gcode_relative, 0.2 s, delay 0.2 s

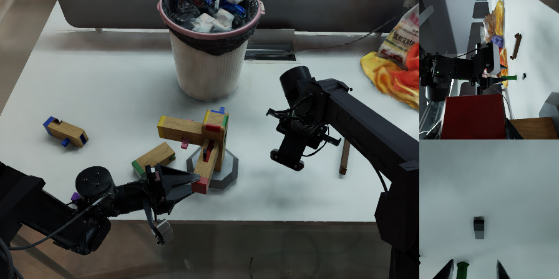R 488 -196 76, 36 -17 -92, 48 88 3, 32. L 306 53 134, 31 -95 0, 1 0 -100, 44. Camera -2 12 716, 58 2 -81, 6 -100 2

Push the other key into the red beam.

T1 G91 G1 X1.5 Y-1.1 Z0.2 A-0.7 B-0.2 C0.2 S32.8
T2 G91 G1 X0.0 Y0.0 Z0.0 A0.0 B0.0 C0.0 S29.7
